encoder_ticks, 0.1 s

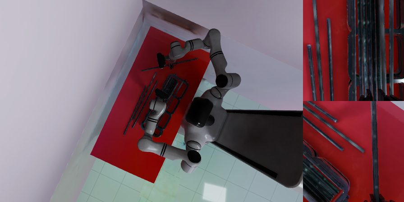R joints 43 69 -111 -93 -103 -99 183, 315 -282 124, 0 0 -100, 61 -79 0, 11. L joints -80 -92 134 86 94 91 -167, 260 47 119, -8 1 -100, -99 9 8, 19. Camera 302 68 1326, 2 -4 -100, -91 -42 0
2535,2831,779,986,876,926,4129,11,1133,1002,3571,3029,3114,3085,153,19

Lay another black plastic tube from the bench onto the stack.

2559,2861,764,921,889,909,4157,0,1205,1052,3544,3007,3143,3101,241,22
